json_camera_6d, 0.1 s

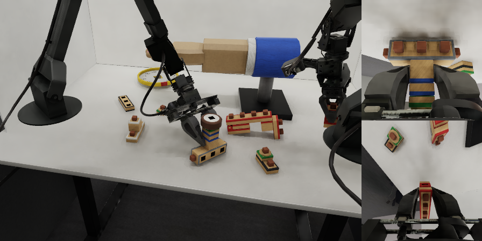R 364 -21 689, 16 88 45, 46 -47 75, 31. L 68 43 739, 40 91 -13, 82 -29 49, 31. Camera 476, 0 -86 -52
{"right": {"position": [0.364, -0.021, 0.689], "rotation": [-0.872, -0.088, 0.482, 0.462, -0.473, 0.750], "gripper": 0.031}, "left": {"position": [0.068, 0.043, 0.739], "rotation": [-0.409, 0.308, 0.859, 0.819, -0.290, 0.495], "gripper": 0.031}}

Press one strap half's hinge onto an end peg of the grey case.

{"right": {"position": [0.325, -0.060, 0.677], "rotation": [-0.875, -0.092, 0.476, 0.457, -0.482, 0.748], "gripper": 0.000}, "left": {"position": [0.065, 0.019, 0.722], "rotation": [-0.372, 0.295, 0.880, 0.817, -0.346, 0.461], "gripper": 0.000}}
